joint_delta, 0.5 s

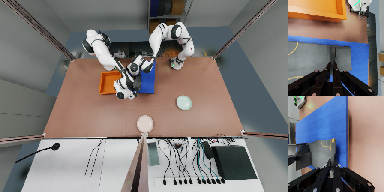R joints 36 36 -6 -90 30 99 -65, 437 -123 139, -55 18 -81, 82 -6 -57, 12. L joints 87 -46 -134 -82 -54 97 56, 256 -107 180, -43 -12 -89, -90 7 43, 12. Camera 869 25 1051, -34 -2 -94, 0 100 -2

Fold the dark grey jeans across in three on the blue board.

R500500500500500500500488 L499492501503502503498488
